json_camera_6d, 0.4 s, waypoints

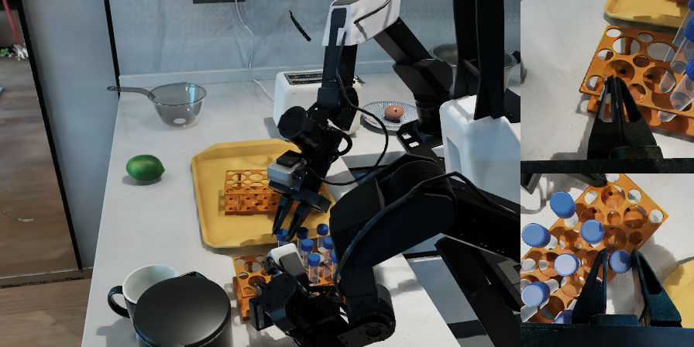R 41 100 901, -41 91 -6, -80 -32 51, 20. L 1 185 842, -46 -17 87, 88 -21 43, 0. Camera 658, 0 -86 -51
{"right": {"position": [0.041, 0.100, 0.901], "rotation": [-0.447, -0.257, -0.857, -0.796, -0.323, 0.512], "gripper": 0.020}, "left": {"position": [0.001, 0.185, 0.842], "rotation": [-0.109, -0.962, -0.249, 0.880, -0.210, 0.426], "gripper": 0.000}}

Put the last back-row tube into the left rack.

{"right": {"position": [0.041, 0.100, 0.901], "rotation": [-0.447, -0.257, -0.857, -0.796, -0.323, 0.512], "gripper": 0.035}, "left": {"position": [0.008, 0.198, 0.848], "rotation": [-0.159, -0.958, -0.237, 0.877, -0.247, 0.412], "gripper": 0.000}}
